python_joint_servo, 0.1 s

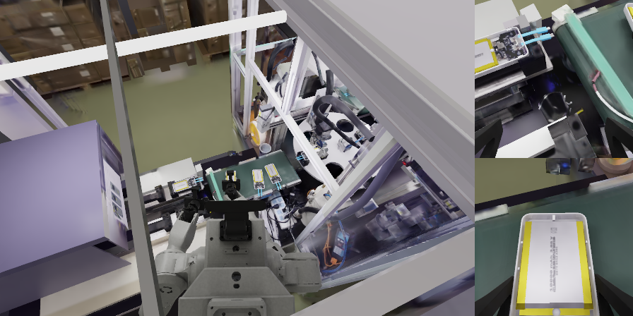R joints -7 -3 33 91 -30 -38 -40, 605 40 226, 77 4 -64, 6 -100 1, 68. L joints -20 21 -8 -126 33 53 -22, 451 229 293, 72 -4 -69, -6 -100 0, 89. Camera -107 -3 1599, 54 0 -84, 1 -100 0
right.servo_j([-0.118, -0.051, 0.573, 1.584, -0.518, -0.663, -0.707])
right.gripper.move(0.068)
left.servo_j([-0.353, 0.374, -0.132, -2.200, 0.568, 0.930, -0.389])
left.gripper.move(0.089)

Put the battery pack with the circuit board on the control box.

right.servo_j([-0.115, -0.056, 0.574, 1.578, -0.520, -0.650, -0.691])
right.gripper.move(0.050)
left.servo_j([-0.353, 0.375, -0.132, -2.200, 0.569, 0.930, -0.390])
